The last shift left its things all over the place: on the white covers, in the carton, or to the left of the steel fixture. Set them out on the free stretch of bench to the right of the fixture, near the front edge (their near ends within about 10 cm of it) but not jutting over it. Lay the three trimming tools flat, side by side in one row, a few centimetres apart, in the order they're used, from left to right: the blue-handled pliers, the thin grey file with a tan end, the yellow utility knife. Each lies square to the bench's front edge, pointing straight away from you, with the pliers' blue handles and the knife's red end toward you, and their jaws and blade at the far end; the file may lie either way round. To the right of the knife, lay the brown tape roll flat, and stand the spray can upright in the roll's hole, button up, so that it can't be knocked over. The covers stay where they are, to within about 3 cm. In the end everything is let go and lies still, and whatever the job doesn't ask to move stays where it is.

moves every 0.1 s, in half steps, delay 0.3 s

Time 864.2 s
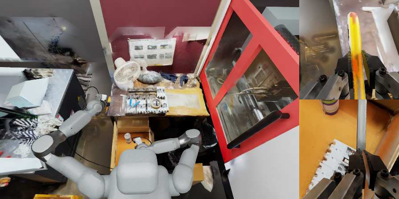C556 R489831359491591541588488546007e585756342 L413786430506579561600500491014e362713308

R590426573511508504494
R590426576511510504494
R589428579511510504494e572436427 Le506476500
R588432580511510506494e564442424 Le508470501
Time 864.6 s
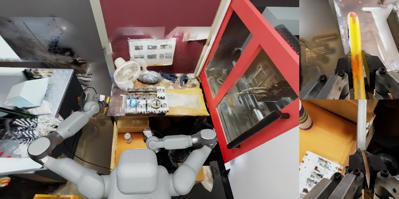C556 R506816373492587548590486541007e602740334 L412785429507579561599500489014e361709305

R597440588511514506494
R600448591510516505494
R598456595508516506494
R601460601508516506494 Le508470501
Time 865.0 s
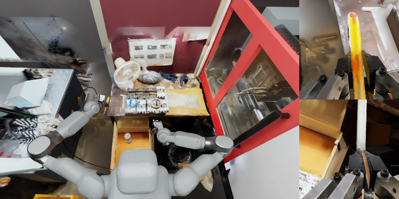C556 R524803389492584554593487533007e616731319 L413785429507579561599500489014e362707306

R605472602505518506494 Le511464501
R605480602505518506494
R603490604502518506494
R605500602500518506494e495484510
